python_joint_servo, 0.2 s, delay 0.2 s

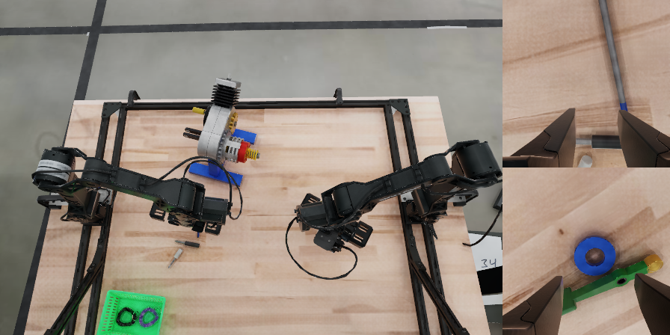R joints 11 95 55 -51 0 -49, -46 -206 60, 0 0 -100, 52 85 0, 44. L joints -5 104 65 -58 0 -82, -32 182 61, 3 11 -99, -24 -96 -11, 25. Camera -276 -16 1053, 38 2 -92, 0 -100 -3
right.servo_j([0.187, 1.654, 0.956, -0.894, -0.001, -0.848])
right.gripper.move(0.044)
left.servo_j([-0.095, 1.819, 1.132, -1.004, -0.005, -1.439])
left.gripper.move(0.025)

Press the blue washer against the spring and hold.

left.servo_j([-0.066, 1.866, 1.134, -1.064, 0.351, -1.053])
left.gripper.move(0.040)
